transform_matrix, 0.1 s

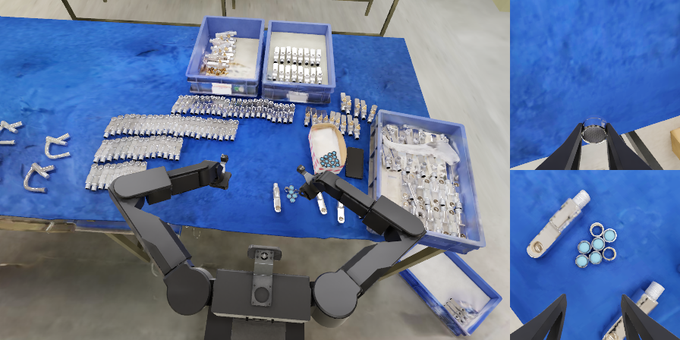R 467 -173 116, 20 33 -92, 78 -63 -5, 52. L 449 183 134, 6 -21 -97, -22 -96 19, 23. Camera -111 19 1220, 52 3 -86, 7 -100 1
right matrix: 0.594 0.778 0.205 0.467 0.709 -0.626 0.326 -0.173 0.382 -0.048 -0.923 0.116; gripper: 0.052
left matrix: 0.973 -0.223 0.064 0.449 -0.205 -0.955 -0.214 0.183 0.109 0.195 -0.975 0.134; gripper: 0.023

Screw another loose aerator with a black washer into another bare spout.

right matrix: 0.770 0.617 0.163 0.474 0.586 -0.784 0.203 -0.202 0.253 -0.061 -0.966 0.105; gripper: 0.056
left matrix: 0.987 -0.158 0.025 0.461 -0.156 -0.986 -0.057 0.194 0.033 0.052 -0.998 0.130; gripper: 0.015
